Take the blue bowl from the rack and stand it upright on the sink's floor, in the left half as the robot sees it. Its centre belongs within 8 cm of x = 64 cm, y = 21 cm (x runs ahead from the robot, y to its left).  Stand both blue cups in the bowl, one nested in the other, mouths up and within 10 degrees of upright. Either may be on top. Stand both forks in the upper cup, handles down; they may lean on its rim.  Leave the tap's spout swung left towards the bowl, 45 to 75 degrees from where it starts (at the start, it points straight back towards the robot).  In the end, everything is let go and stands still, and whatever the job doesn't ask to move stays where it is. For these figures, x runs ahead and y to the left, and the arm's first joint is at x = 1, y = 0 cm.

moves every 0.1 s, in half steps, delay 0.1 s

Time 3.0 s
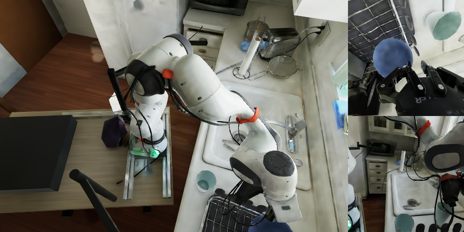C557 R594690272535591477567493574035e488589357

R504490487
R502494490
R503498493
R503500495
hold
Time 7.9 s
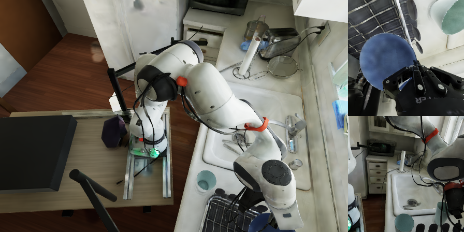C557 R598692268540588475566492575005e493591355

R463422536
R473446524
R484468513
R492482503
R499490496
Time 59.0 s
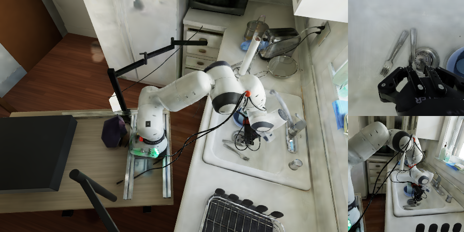C557 R612778386473596505517500599031e545632373

R498496498
R498494498
R498494498
R500496498
hold
hold
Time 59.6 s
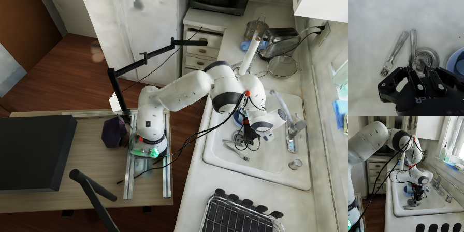C557 R611777386473596505517500599031e544631373

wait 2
R494522501
R490542501
R488562504
R488578504500502500500
R492574503
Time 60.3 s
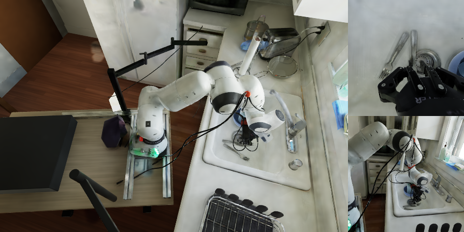C557 R609782387473596505517500599031e545633373

R496564503
R502548502
R509534503
R512526502
R512524502
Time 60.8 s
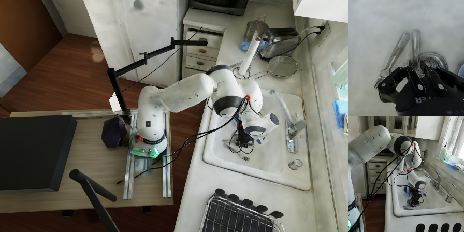C557 R606789387472596505518500598031e547637373

R514522502
R514520502
R514520502
R514518502
R514518502
R512518502
R509514503
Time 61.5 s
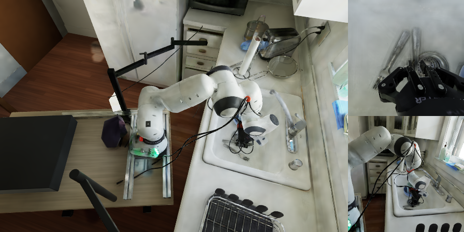C557 R607790387473596505518500598031e547638374

R506508501
R502508500
R500508500
R498508500
R498508500
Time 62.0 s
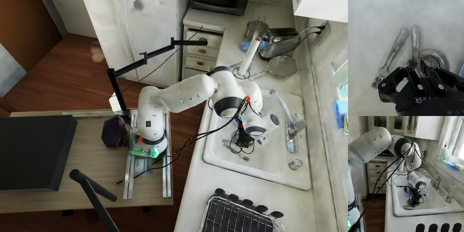C557 R608791387473596505518500598031e548639374

R498508500
R498508500
R498508500
R498508500
R498508500
R498508500
R498504500500500502469
R498500500500500502469
R496500501500500502473
R494494503500500502483
R494492511500500502490
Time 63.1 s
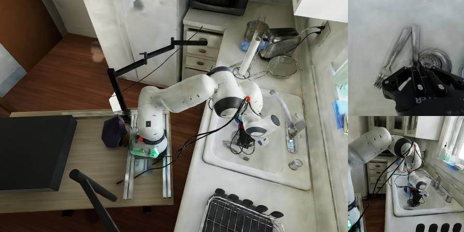C557 R609791386473596504518501598010e548639374

R493492509500500502491
R493474509500500502491
R493456509
R493428509
R491402509
R487392506
R480394503
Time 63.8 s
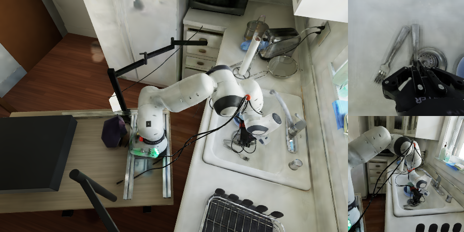C557 R612785387474596504518500598009e547636374

R472418500
R467442499
R465460497
R465468497
R467470499
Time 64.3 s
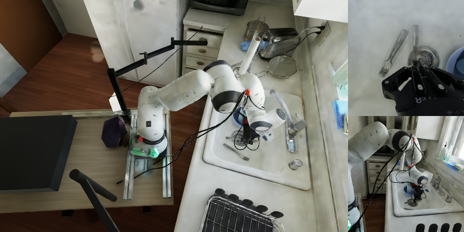C557 R612779387474596504518500598009e544631375

R471468498
R477468497
R484472498
R490480499
R496492501
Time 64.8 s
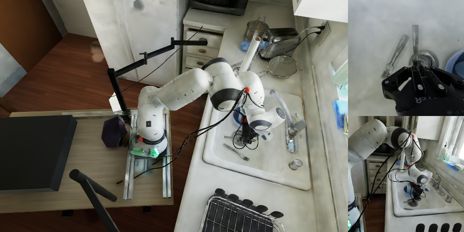C557 R608775387472596504518501598009e543628374

hold
R502508500
R504508501
R506508501
R506508501
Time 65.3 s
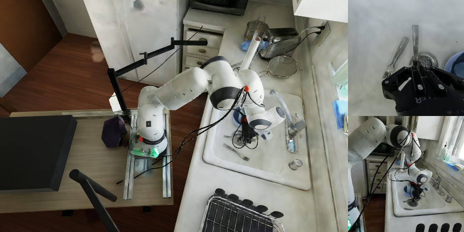C557 R607774387472596504518501598009e542626374

R506508501
R506508501
R508508501
R508506501
R508504501
R508502499
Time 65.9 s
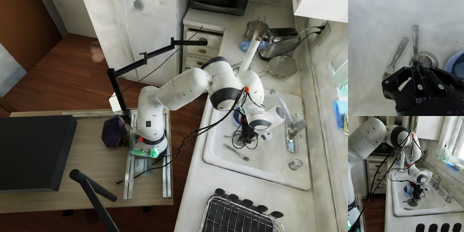C557 R607775387472596505518501598009e542627374

R506502499
R504500499
hold
hold
hold
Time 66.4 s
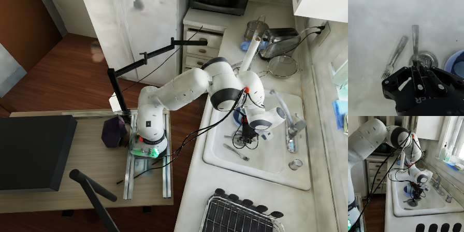C557 R608775387472596505518501598009e542627374

hold
R503486506505492493491
R504470514508484487491
R508440527516470473491
R503412534521460465491
R496384541526450458491
R490364544529446453491
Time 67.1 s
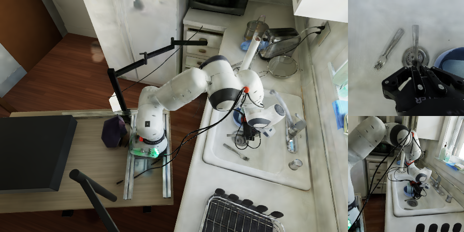C557 R614770393484598510504491599009e539623372

R487356546531442449491
R484356545531442447491
R482364543531442447491
R482372541529440447491
R486386544526440446491
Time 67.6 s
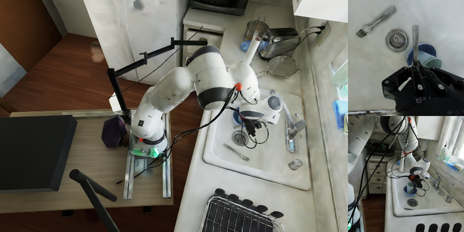C557 R618744405510594532463474589009e527609362

R491400550526440446491
R499422563526442446491
R505438574528442445491
R516460591530442445491
R524476604534442444491
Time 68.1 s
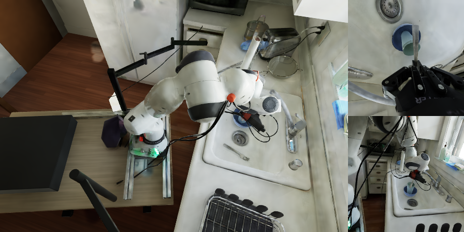C557 R620725417524580555425479563009e520606348

R530492607535448448491
R536500606535452452491
R534506590529462461491
R529508573524470470491
R519510548517482479491
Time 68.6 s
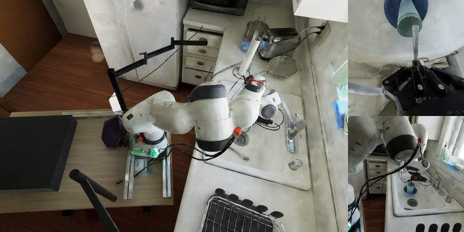C557 R624722434523562575406494534009e527622332

R511508531510488486491
R503506522505492491491
R498506516499494494491
R494506513497496496491
R492506511
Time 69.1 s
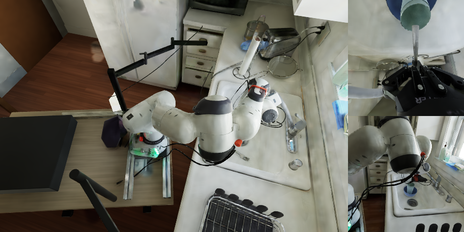C557 R626722438523555580404498529009e531631328

R493508509
R493510507
R496508503
R496510499
R497510494
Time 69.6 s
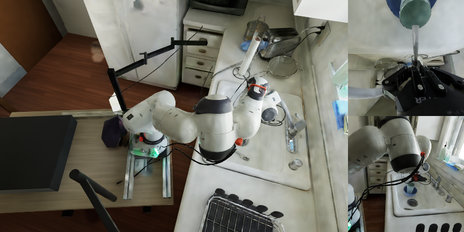C557 R626722440523555580404500527009e532631329

R497508494
R497506496
hold
hold
hold
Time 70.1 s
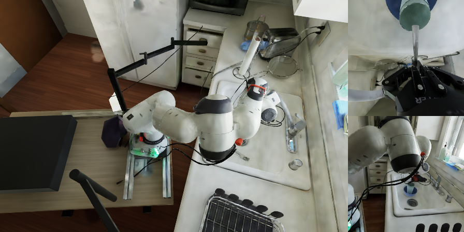C557 R625723439523556580404500528009e532632329

hold
R502522498
R502544498
R501574496
R504592499
R506602499
R512602500506500499491
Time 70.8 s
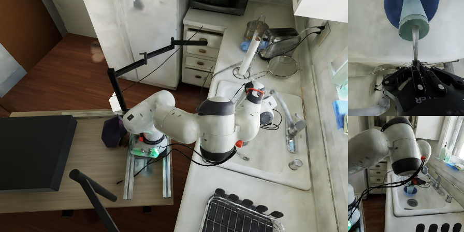C557 R624733437522558578404500527009e534636329

R514594496508500499491
R513584492508502499491
R513566492508502499491
R513552492506502499491
R514528498
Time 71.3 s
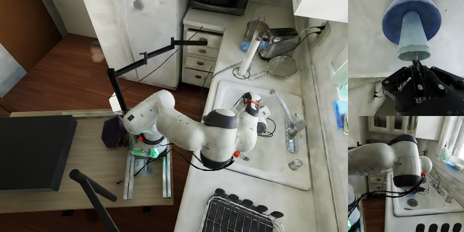C557 R623752435522557579404500527009e538649326

R512512500
R512502502
R510498502
R510498502
R509498505
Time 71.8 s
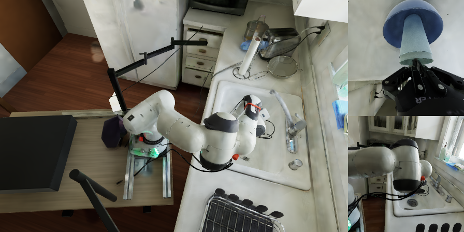C557 R624753434522557579404500527009e538652326

R507498505
R505498505
R503498506
R501498504
R500496502
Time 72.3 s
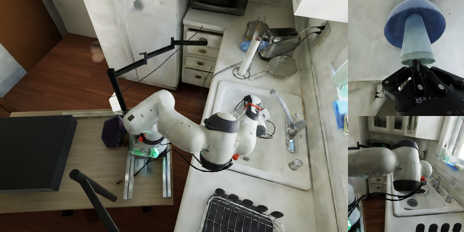C557 R625754435523556579404500528009e538653326

R498496502
R498496500
R498496500
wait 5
R498498498500500500521
R497498496500500500521
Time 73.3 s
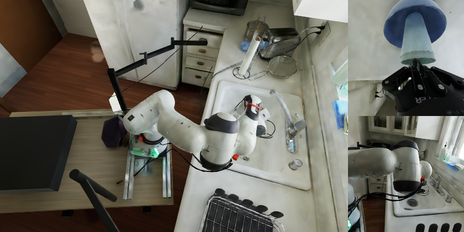C557 R625753435523556580404500528010e538653326

R497498496500500500520
R497498496500500500510
hold
hold
R492486485
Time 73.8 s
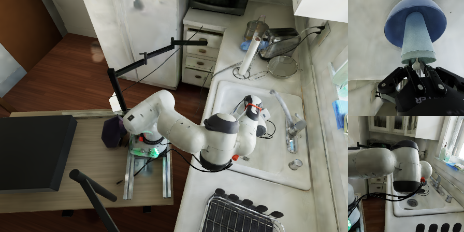C557 R625753435523556580404500528030e538653325

R487474470
R479452438498504502500
R470436409495506505500
R463440388482524515500
R456450379472540526500
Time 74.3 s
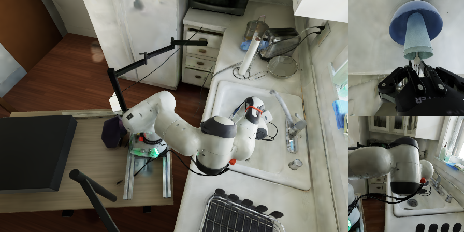C557 R625747427526554580405500531030e533648321

R455470387463554536500
R456484397455562539500
R461490403451566540500
R469492399449568540500
R476492394449570540500
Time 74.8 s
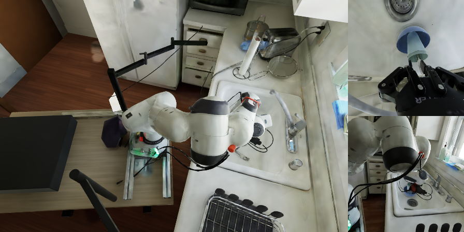C557 R618743409533572561420487559030e525626327

R486486391451570538500
R491480396455570535500
R497466428469554523500
R498466436475556524500
R492486434480560529500
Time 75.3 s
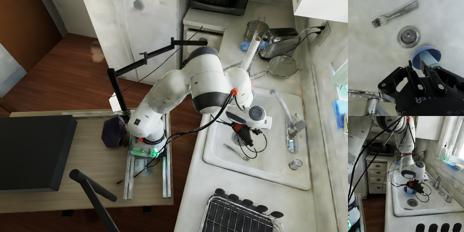C557 R615746393529591528450489586030e524606359

R487508423481566537500
R491522428484570541500
R499530439488570542500
R508544446494570541500
R515560451498568543500
